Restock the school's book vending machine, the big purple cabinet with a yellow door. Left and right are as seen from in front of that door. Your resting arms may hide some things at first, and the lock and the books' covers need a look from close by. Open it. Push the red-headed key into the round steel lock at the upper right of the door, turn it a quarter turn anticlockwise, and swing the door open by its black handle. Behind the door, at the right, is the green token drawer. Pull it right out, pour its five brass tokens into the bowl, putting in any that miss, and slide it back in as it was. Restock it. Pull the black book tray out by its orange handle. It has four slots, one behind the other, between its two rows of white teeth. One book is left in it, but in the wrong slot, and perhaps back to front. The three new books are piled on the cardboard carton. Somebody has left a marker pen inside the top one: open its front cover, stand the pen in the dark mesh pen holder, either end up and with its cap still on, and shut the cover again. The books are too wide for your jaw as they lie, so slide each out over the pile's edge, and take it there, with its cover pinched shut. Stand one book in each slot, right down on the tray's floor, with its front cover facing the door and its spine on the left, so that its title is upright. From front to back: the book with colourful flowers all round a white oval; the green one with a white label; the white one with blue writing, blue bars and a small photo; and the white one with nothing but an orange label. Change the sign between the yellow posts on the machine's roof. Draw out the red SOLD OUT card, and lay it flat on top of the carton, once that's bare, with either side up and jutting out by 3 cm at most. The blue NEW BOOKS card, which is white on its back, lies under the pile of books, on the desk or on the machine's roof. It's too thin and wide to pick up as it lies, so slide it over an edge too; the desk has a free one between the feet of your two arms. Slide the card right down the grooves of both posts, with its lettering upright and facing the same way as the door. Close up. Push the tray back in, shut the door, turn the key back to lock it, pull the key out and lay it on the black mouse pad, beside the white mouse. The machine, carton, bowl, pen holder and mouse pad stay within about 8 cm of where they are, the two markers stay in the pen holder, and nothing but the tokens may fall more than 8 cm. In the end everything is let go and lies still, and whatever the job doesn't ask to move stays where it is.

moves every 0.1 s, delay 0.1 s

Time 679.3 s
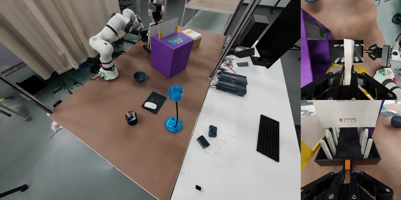C554 R490691625544570444421500439015e429603556 L513619593492599510439487578019e514544704

R501501503 L513455475507499495490
R501501503 L508474473509499496490
R501501503 L504490473510499499490
R501501503 L500500480508499501490
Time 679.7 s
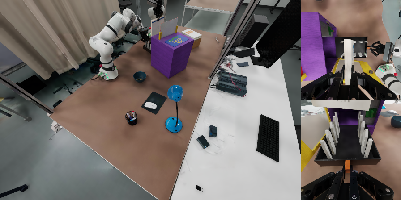C554 R490691625544570444421500439015e429603556 L517611587502599512437491578019e518545698

R501501503 L499502489506499502490
R501501503 L499494497504499502490
R501501503 L500485502503499501490
R501501503 L501478503
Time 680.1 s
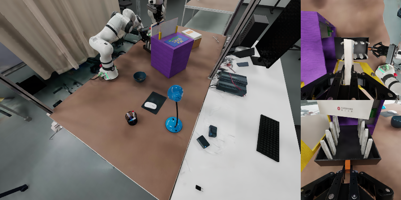C554 R490691625544570444421500439015e429603556 L516617583501598518437487577019e523548690

R501501503 L501476503
R501501503 L502477504
R501501503 L502478504
R501501503 L502481504
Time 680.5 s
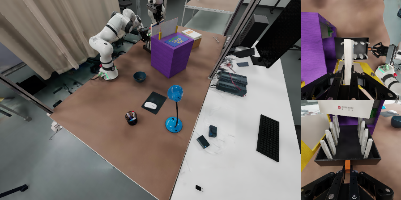C554 R490691625544570444421500439015e429603556 L516617582501598518437487577019e523548689

R501501503 L502486503
R501501503 L502492502
R501501503 L501498501
R501501503
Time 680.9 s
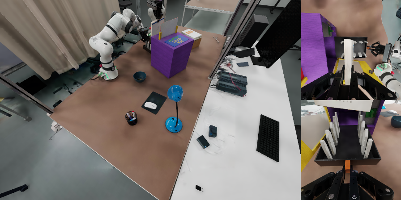C554 R490691625544570444421500439015e429603556 L516611583501598518437486576019e523548689

R501501503 L500503500
R501501503 L500502501
R501501503
R501501503
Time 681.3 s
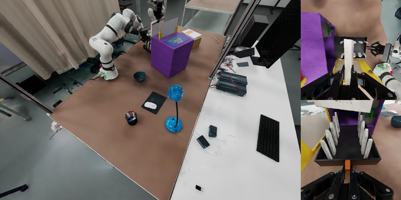C554 R490691625544570444421500439015e429603556 L516612583500598519437485576019e523549688

R501501503
R501501503
R501501503
R501501503
R501501503 L500506502
R501501503 L499513503
R501501503 L499521504
R501501503 L498527504
R501501503 L498530504
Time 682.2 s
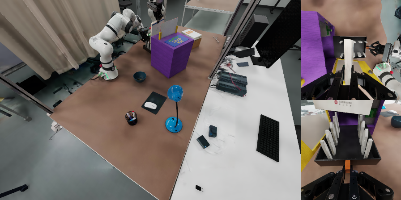C554 R490691625544570444421500439015e429603556 L516613584500598520437484576019e523549688

R501501503 L497531504
R501501503 L497530505
R501501503 L497529505
R501501503 L496530507
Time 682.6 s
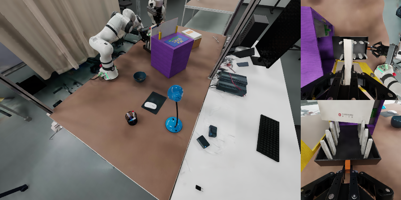C554 R490691625544570444421500439015e429603556 L516622584501598521437484576019e523548689

R501501503 L495529506
R501501503 L493525504
R501501503 L490521500
R501501503 L489517498497499501490
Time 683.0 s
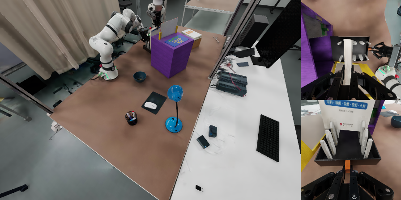C554 R490691625544570444421500439015e429603556 L515629585501598521437484576019e523548689

R501501503 L488516496497499501490
R501501503 L492516499496499502490
R501501503 L496517502496499504490
R501501503 L500517504495499505490
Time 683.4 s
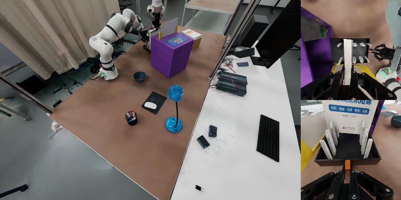C554 R490691625544570444421500439015e429603556 L513633584501598520437485576019e523548689

R501501503 L503515507495499505490
R501501503 L506513508495500505490
R501501503 L506511509495501505490
R501501503 L507510509495501504490
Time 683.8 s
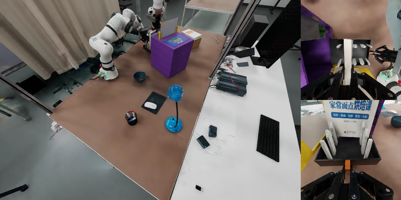C554 R490691625544570444421500439015e429603556 L513636585497598518437484576019e522547691

R501501503 L507510509495501504490
R501501503 L507510509495501504490
R501501503 L508510508494501504490
R501501503 L508510508495500504490
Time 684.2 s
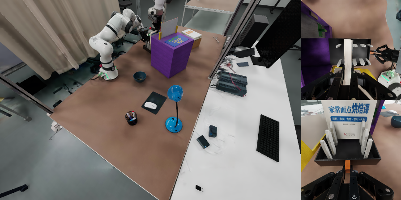C554 R490691625544570444421500439015e429603556 L515639587495599516437484576019e521546694

R501501503 L507509507495500504490
R501501503 L505506506495500503490
R501501503 L503504504496501503490
R501501503 L502503503496501502490
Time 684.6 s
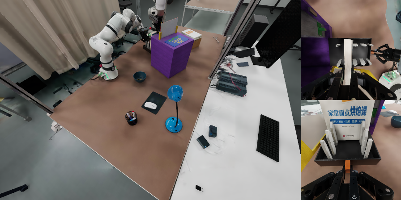C554 R490691625544570444421500439015e429603556 L517641588493599514437484576019e520546696

R501501503 L501503502497501502490
R501501503 L501503502497500502490
R501501503 L501503501497500502490
R501501503 L501503502497500502490
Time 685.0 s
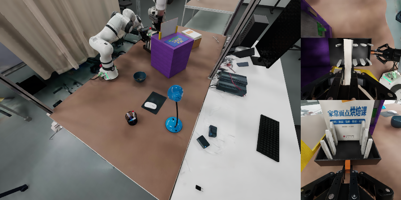C554 R490691625544570444421500439015e429603556 L517641589492599513438484577019e520546697

R501501503 L501502502
R501501503 L500503501
R501501503 L500503501
R501501503 L500503500
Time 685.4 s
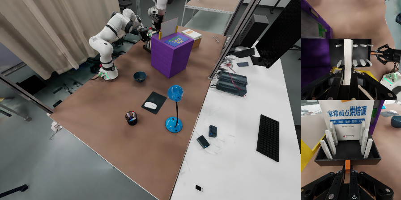C554 R490691625544570444421500439015e429603556 L517640589490599511438485577019e519545699

R501501503 L500503499
R501501503 L501503499
R501501503 L501503499
R501501503 L501503499501500500514
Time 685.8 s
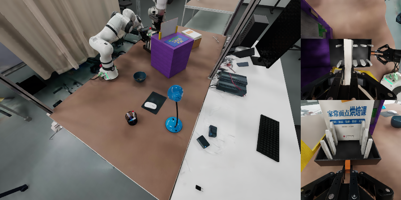C554 R490691625544570444421500439015e429603556 L517641589491599510438486577019e518545699

R501501503 L501503499501500500513
R501501503 L501503499501500500513
R501501503 L500503499501500500505
R501501503 L499490497
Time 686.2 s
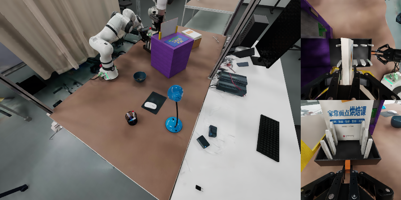C554 R490691625544570444421500439015e429603556 L518641589490599511438486577032e518545699

R501501503 L500478496
R501501503 L501464495
R501501503 L503454496
R501501503 L504447498502500499540
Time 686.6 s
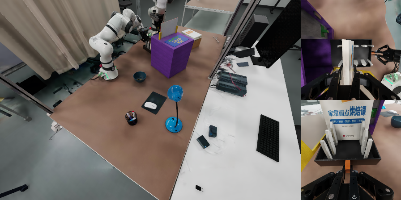C554 R490691625544570444421500439015e429603556 L518637587490599509438486577032e519545699

R501501503 L506444499502499499540
R501501503 L511449504502495499540
R501501503 L517455509502491498540
R501501503 L533467520503484498535
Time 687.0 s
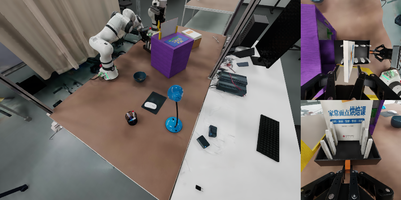C554 R490691625544570444421500439015e429603556 L520624586490599509437487577059e519545699

R501501503 L546477530503480498526
R501501503 L561489542502475498516
R501501503 L568498551502473498507
R501501503 L569507558502471498500
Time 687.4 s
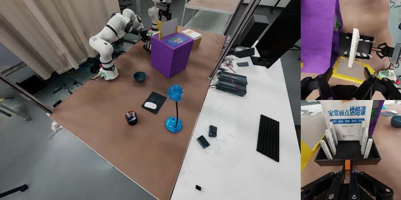C554 R490691625544570444421500439015e429603556 L536619591492599508425489565089e518544703

R501501503 L568512559501470498500
R501501503 L566515556499470497500
R501501503 L565517553498470497500
R501501503 L565518552498470497500
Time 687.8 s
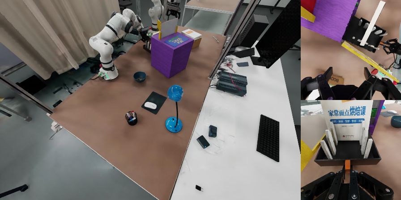C554 R490691625544570444421500439015e429603556 L557622605492599508411489545089e516543709

R501501503 L566518551498469497500
R501501503 L567517551499469497500
R501501503 L569517550499468496500
R501501503 L570515550500468495500
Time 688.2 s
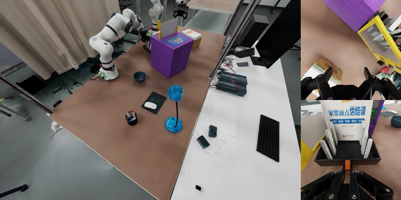C554 R490691625544570444421500439015e429603556 L582629621492600504401491515089e515543713

R501501503 L571514549500468495500
R501501503 L572513547501469496500
R501501503 L574513545501469496500
R501501503 L576514544501470497500
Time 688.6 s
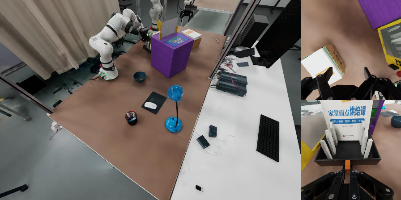C554 R490691625544570444421500439015e429603556 L604633637495600501401495485089e518543714

R501501503 L578513542501470497500
R501501503 L577511539501473497500
R501501503 L577508537501475498500
R501501503 L568506530500480498500
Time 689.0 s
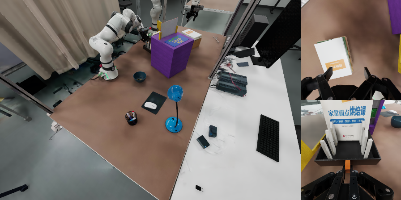C554 R490691625544570444421500439015e429603556 L626638652498600500409498459089e526543712

R501501503 L560504525500483499500
R501501503 L546502517501487499500
R501501503 L535500510501490499500
R501501503 L522497503501493499500
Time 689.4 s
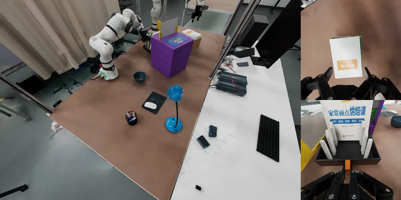C554 R490691625544570444421500439015e429603556 L642641661499600499416499446089e536545710

R501501503 L514496499501495499500
R501501503 L508495499501497500500
R501501503 L506494499501497500500
R501501503 L505495499501497500500
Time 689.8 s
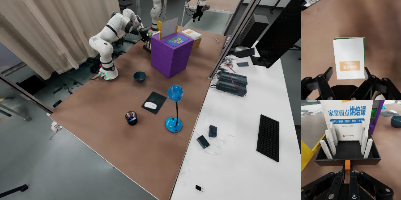C554 R490691625544570444421500439015e429603556 L645641661500600499417499444089e538546709

R501501503 L504495500501497500500
R501501503 L503496500
R501501503 L501497500
R501501503
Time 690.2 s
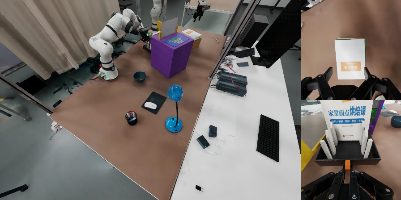C554 R490691625544570444421500439015e429603556 L647640661501600500418500443089e539546709

R501501503 L498499500
R501501503 L498500501
R501501503 L498500501
R501501503
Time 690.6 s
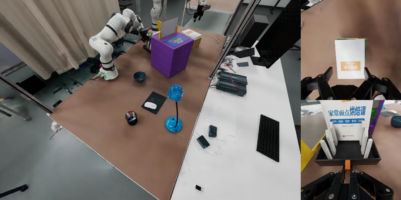C554 R490691625544570444421500439015e429603556 L647640661500600500419500442089e540546709

R501501503
R501501503
R501501503
R501501503 L505510493
R501501503 L510519486
R501501503 L522538472500499500500
R501501503 L533553460
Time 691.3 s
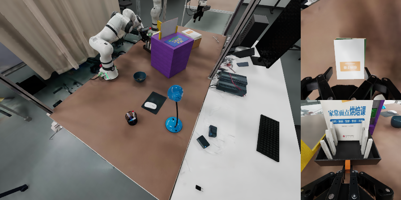C554 R490691625544570444421500439015e429603556 L647641661499600501419499442089e540546708

R501501503 L542566450499498498500
R501501503 L547573445499498498500
R501501503 L544570450499498498500
R501501503 L540563456
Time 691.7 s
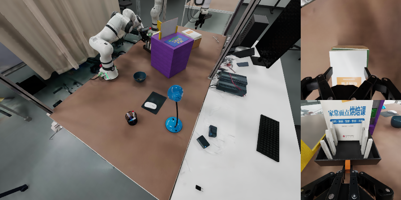C554 R490691625544570444421500439015e429603556 L655660648498600501420499441089e555554701

R501501503 L531550469499499498500
R501501503 L523539479499499497500
R501501503 L516527487499499497500
R501501503 L512520492499499496500
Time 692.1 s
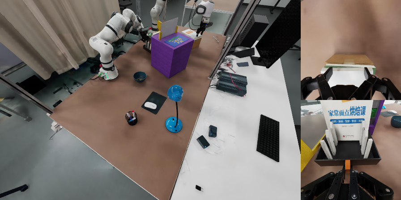C554 R490691625544570444421500439015e429603556 L662676640497600501420498440089e567563695

R501501503 L509511494499500496500
R501501503 L507505495499500496500
R501501503 L506501495499500496500
R501501503 L506500495499500497500
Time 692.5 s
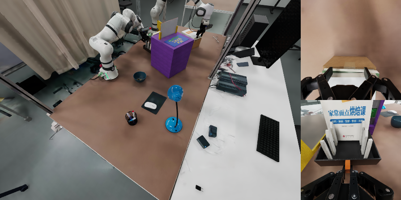C554 R490691625544570444421500439015e429603556 L663680640497600501420498439089e569565694

R501501503 L503500500499500497500
R501501503 L499500504500500497500
R501501503 L495501508
R501501503 L492501512
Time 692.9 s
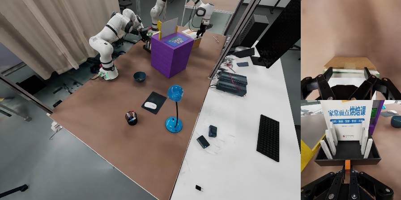C554 R490691625544570444421500439015e429603556 L663680639498600500420498439089e569565694

R501501503 L489500516
R501501503 L487498519
R501501503 L486496520
R501501503 L485494521
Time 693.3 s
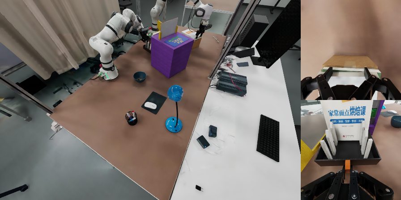C554 R490691625544570444421500439015e429603556 L662681641498600501421499439089e568564695

R501501503 L483495523
R501501503 L481496525
R501501503 L481497525
R501501503 L482498524
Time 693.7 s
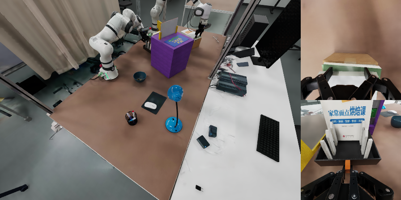C554 R490691625544570444421500439015e429603556 L660681644499600501421499438089e566562696

R501501503 L485498520
R501501503 L487498516
R501501503 L490498513
R501501503 L491499511
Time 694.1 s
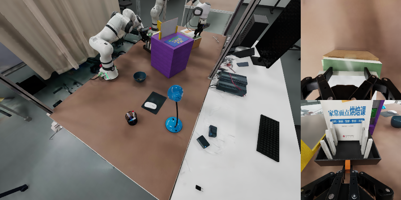C554 R490691625544570444421500439015e429603556 L658680647499600501421500438089e564560697

R501501503 L492499511
R501501503 L492499511
R501501503 L492499510
R501501503 L493499507
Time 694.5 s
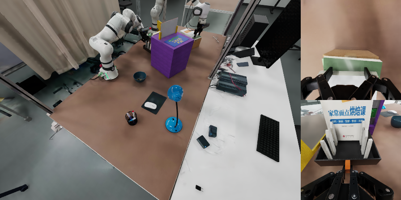C554 R490691625544570444421500439015e429603556 L657680649500600501421500439089e563559698

R501501503 L495500503
R501501503 L498500499
R501501503 L499501497
R501501503 L500501496
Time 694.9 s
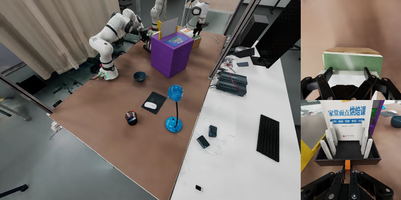C554 R490691625544570444421500439015e429603556 L655680651500600501420501440089e561557699

R501501503 L501501496
R501501503 L501501496
R501501503 L501501497
R501501503 L502501497
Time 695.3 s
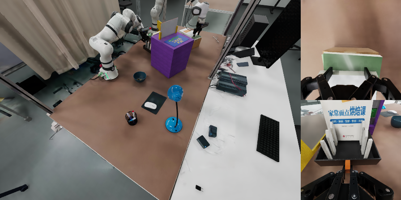C554 R490691625544570444421500439015e429603556 L655680651500600501420500440089e561557699

R501501503 L502500498
R501501503 L502500498
R501501503 L503500498
R501501503 L503500499
R501501503 L504489497
R501501503 L506478495
R501501503 L505470495497498500463
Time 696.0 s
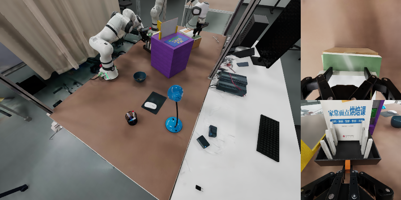C554 R490691625544570444421500439015e429603556 L656679650500600500420500440089e561557699

R501501503 L502465497496496502463
R501501503 L493465507490491504466
R501501503 L486467518485486505477
R501501503 L475470536479481506487
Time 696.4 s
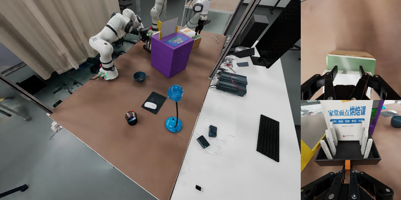C554 R490691625544570444421500439015e429603556 L657671647500600493424495435061e558555701

R501501503 L464472552476477507500
R501501503 L453475563473475506500
R501501503 L447477568473474505500
R501501503 L442481569473473504500
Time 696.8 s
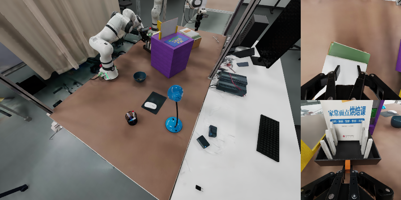C554 R490691625544570444421500439015e429603556 L652664659496594466443470424053e549550709

R501501503 L439483568473472505500
R501501503 L437486563472472505500
R501501503 L436487559472473506500
R501501503 L438489552471473506500
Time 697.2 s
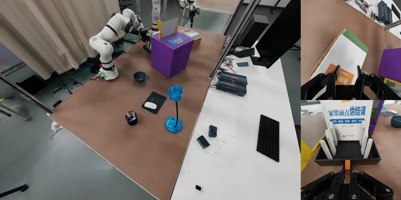C554 R490691625544570444421500439015e429603556 L639660681506580440469445423053e533544718

R501501503 L441491547471473505500
R501501503 L446495540472472505500
R501501503 L450499535472471504500
R501501503 L455505529473470504500
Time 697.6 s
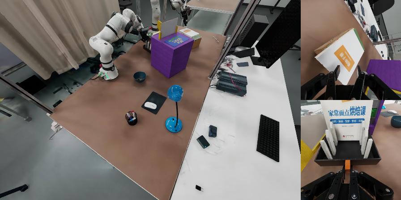C554 R490691625544570444421500439015e429603556 L625660697523561424495423437053e521543723

R501501503 L459511525473469503500
R501501503 L466516519477472503500
R501501503 L472518515480475502500
R501501503 L480515509485482501500
